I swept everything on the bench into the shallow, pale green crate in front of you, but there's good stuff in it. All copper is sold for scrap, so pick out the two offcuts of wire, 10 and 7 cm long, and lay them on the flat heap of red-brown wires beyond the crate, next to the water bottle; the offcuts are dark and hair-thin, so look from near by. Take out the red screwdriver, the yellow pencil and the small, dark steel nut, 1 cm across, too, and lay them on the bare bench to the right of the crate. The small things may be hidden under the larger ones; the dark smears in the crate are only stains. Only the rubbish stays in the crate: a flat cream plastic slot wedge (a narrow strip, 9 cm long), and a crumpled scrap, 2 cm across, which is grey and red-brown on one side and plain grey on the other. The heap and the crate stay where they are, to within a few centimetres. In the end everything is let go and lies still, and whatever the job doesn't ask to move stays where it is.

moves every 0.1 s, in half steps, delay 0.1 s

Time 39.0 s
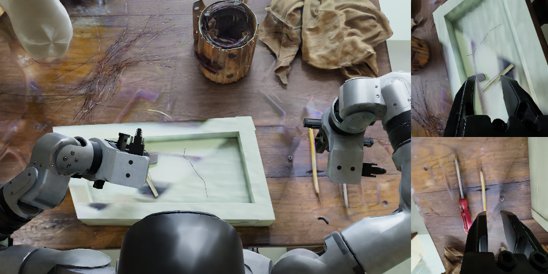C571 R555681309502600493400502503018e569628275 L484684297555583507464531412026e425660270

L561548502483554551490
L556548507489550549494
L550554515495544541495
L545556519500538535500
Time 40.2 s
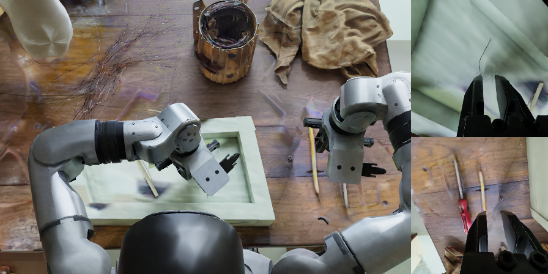C571 R555681309501600493400501504018e569628275 L499701297513597481420499440015e450654295

L508488508
L505492505
L503496503
hold
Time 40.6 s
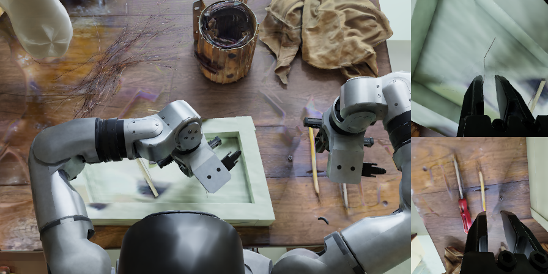C571 R555681309501600493400501504018e569628275 L500700298514597482420501440015e450653295

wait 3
L501502502
L501506504
L501510504
L499512504e501486502
L499512502e501482502
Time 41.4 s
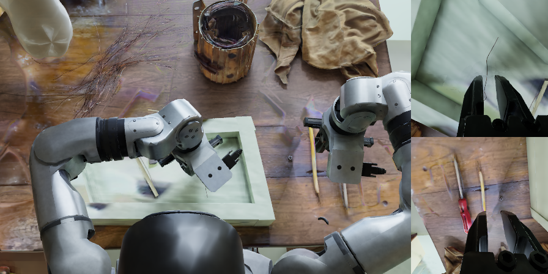C571 R555681309501600493400501504018e569628275 L501700299515597483420502440015e451653295

L496514499
L495516497
L496514499
L495514497
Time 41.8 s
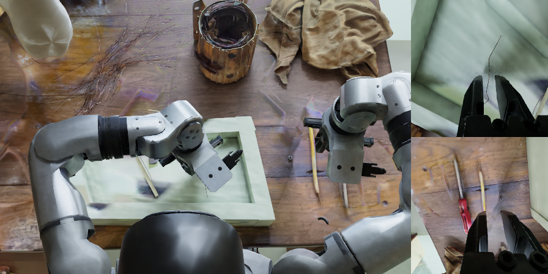C571 R555681309501600493400501504018e569628275 L500702299515597483420502441015e451651296

L495516497e500494500
L498516499e500492500
L495512497
L495514497
